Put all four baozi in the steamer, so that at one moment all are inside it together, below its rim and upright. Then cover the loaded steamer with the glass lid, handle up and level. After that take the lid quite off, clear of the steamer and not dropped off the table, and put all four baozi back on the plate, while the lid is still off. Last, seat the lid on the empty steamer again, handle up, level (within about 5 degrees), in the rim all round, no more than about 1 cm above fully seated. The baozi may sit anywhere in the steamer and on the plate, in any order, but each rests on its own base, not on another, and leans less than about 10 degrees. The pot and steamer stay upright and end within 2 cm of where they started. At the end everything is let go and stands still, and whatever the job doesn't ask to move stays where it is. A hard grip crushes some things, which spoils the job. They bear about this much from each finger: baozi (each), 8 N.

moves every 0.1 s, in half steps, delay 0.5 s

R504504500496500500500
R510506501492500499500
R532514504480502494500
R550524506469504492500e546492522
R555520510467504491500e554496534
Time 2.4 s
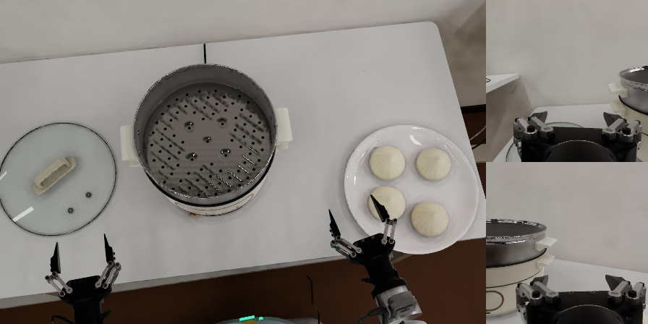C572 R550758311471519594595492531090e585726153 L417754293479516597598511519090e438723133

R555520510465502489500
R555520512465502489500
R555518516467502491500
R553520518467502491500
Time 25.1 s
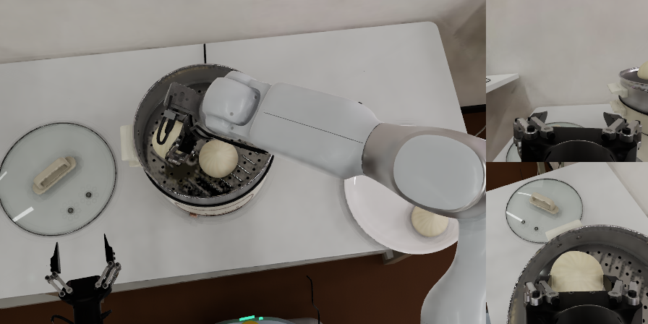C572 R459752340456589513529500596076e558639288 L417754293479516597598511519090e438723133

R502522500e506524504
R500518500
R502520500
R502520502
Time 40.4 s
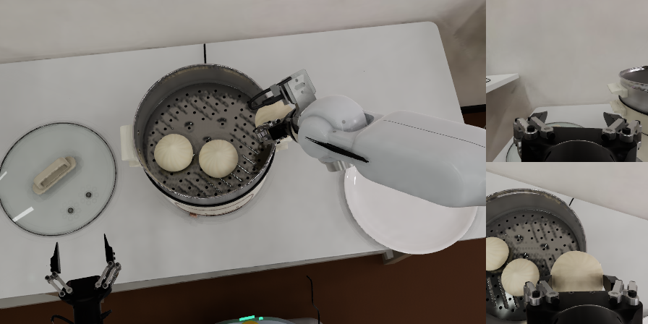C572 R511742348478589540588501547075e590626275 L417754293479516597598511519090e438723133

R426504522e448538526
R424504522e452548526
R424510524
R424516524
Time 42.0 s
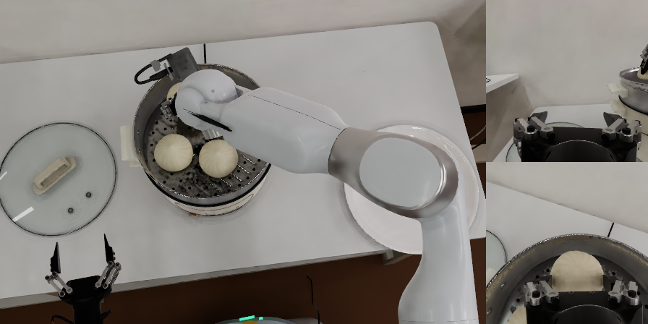C572 R466758366478589540588500547075e551653290 L417754293479516597598511519090e438723133

R500520498
R500520496
R500520498
R500520498
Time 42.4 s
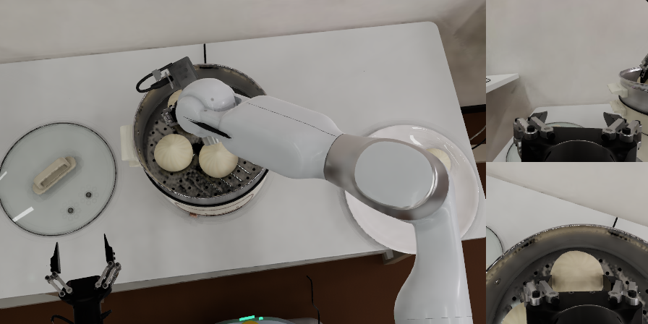C572 R466764365478589540588500548075e551659291 L417754293479516597598511519090e438723133

R500514498e502520500
R500508496500500498515e504516500
R500506496500500500515
R500504498500500500512
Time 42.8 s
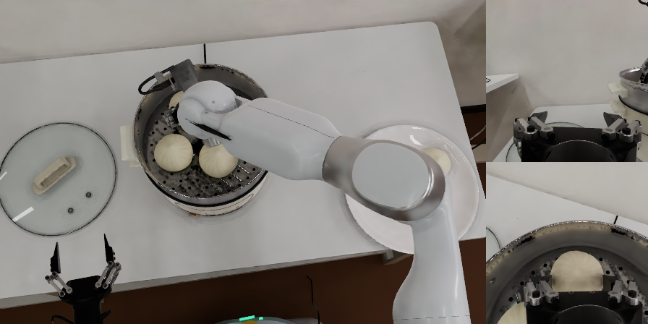C572 R466767366478589540588500547075e550661291 L417754293479516597598511519090e438723133

R500504496
R498504496
R500504496
R500502496
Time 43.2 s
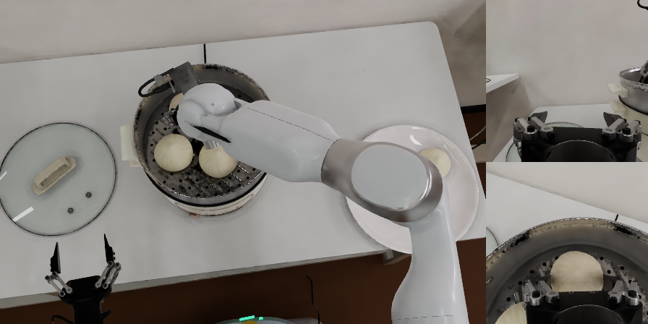C572 R466769366478589541588500547083e551664291 L417754293479516597598511519090e438723133

hold
hold
hold
hold
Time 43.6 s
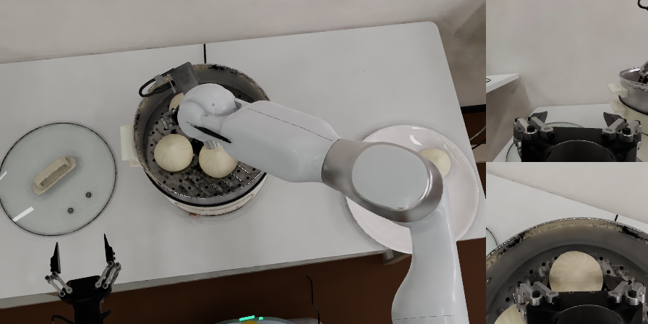C572 R466769366478589541588500547090e551664291 L417754293479516597598511519090e438723133

hold
R500498500
R500468500 Le464492501
R500438502 Le456490503
R497434508 L504500500
R508434505
R516432497
R520420502e538462497 Le470492504
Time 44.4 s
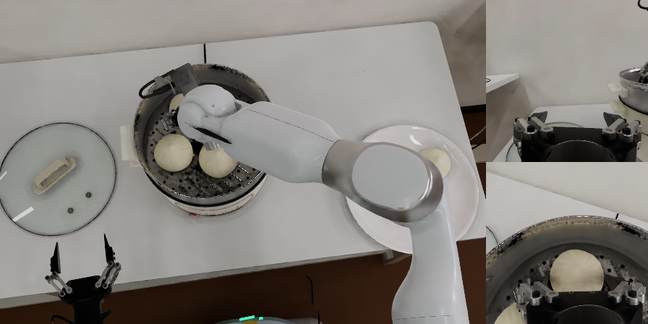C572 R466769365479589540588500547090e551663291 L417754293479515597597511520090e437723133

R516440505e528474496 Le466492503
R532458498500502502500
R555466490500504500500
R569460491500506500500
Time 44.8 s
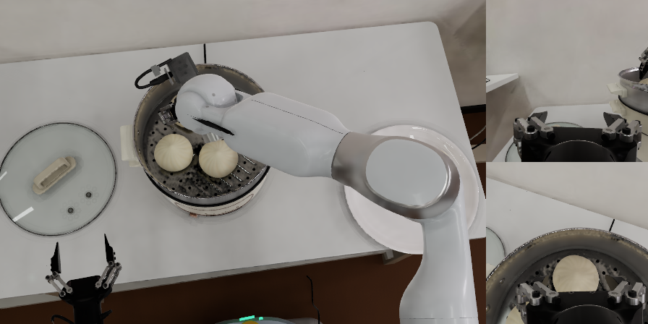C572 R467757364479589540588500547090e554657291 L417754293479516597598511519090e433722134

R573472492500508500500
R577484492502508500500
R579494488500508500500
R581498488500510500500 Le486496503
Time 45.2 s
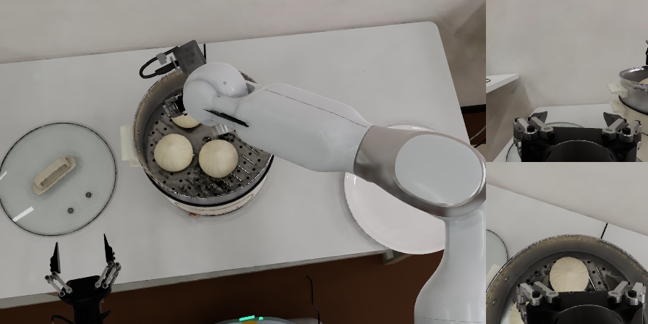C572 R472747363479589540588500547090e561651290 L417754293479516597598511519090e430721134

R579498490500510500500e558476478 Le486496503
R579498486500510500500e554476476
R579496488502510498500
R579496488500510498500
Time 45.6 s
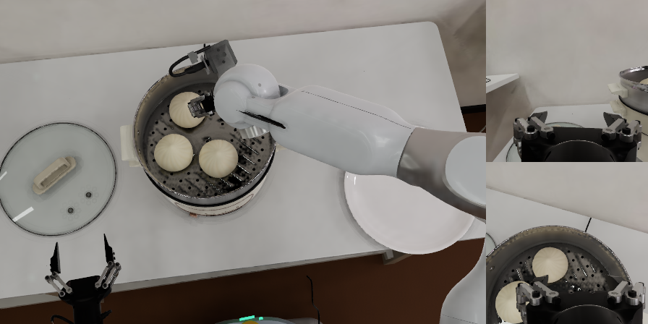C572 R485743361480589541591500543090e574647287 L417754293479516597598511519090e429721134

R577498488500508500500
R579500490500510500500
R581504488500510500500
R579504486500510500500
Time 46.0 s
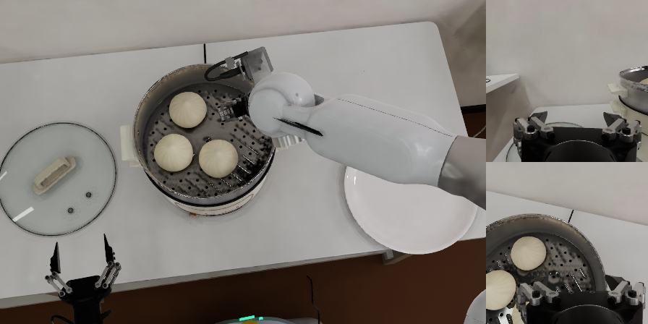C572 R500743358483589542593500536090e585644283 L417754293479516597598511519090e428721134

R579508486500510500500 L489508513492508501500
R579512488500510500500 L480514527484514503500
R577514488500510500500 L467508534483516507500
R575518488502510500500 L469508534483518507500
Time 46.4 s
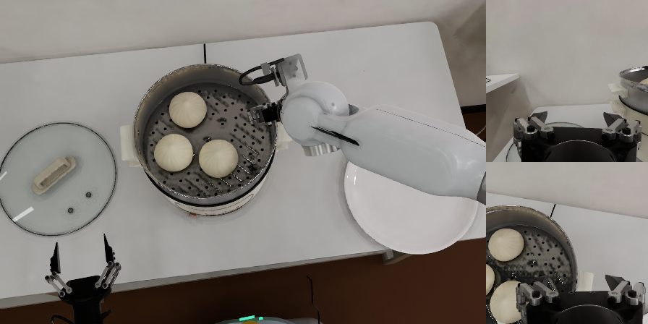C572 R514743355486589543595500530090e596643278 L417754293479516597598511519090e427721134

R573522488502508500500 L467512534481518507500
R573528484498508500500 L465512533481516507500
R573532484498510500500 L465510533481516507500
R571536485500510500500 L465512533482518505500
